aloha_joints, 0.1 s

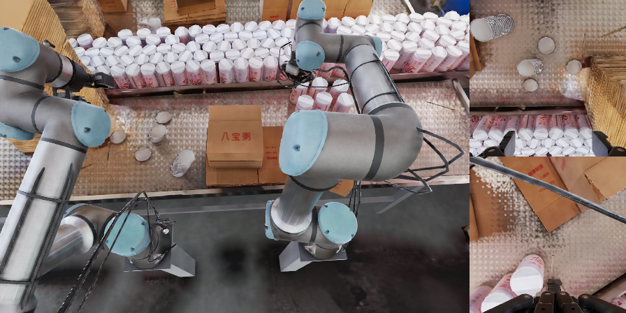R joints 81 -86 103 -109 -92 25, 526 -263 223, 4 -3 -100, 56 83 -1, 1. L joints 72 -127 113 -104 -81 -15, 371 373 423, 50 1 -87, 0 100 1, 88. Camera -190 -13 1020, 47 0 -88, -5 -100 -2
[1.264, -2.218, 1.971, -1.814, -1.410, -0.261, 1.00, 1.407, -1.507, 1.793, -1.895, -1.599, 0.442, 0.02]

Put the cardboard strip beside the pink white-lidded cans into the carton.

[1.264, -2.218, 1.971, -1.814, -1.410, -0.261, 1.00, 1.185, -1.732, 1.956, -1.786, -1.603, 0.563, 0.00]
